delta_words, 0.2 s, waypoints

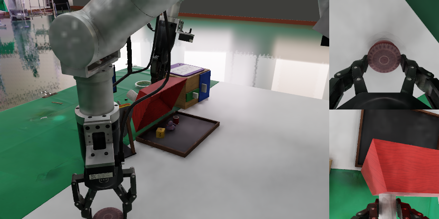R -33 370 1064, -20 96 -18, -43 -25 -87, 31. L -118 450 473, -1 100 5, -98 0 -20, 63. Camera 501, 0 40 91, 100 0 0

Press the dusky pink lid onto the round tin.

R right 0 tipaway 0 close 31 L away 1 tipaway 0 close 41
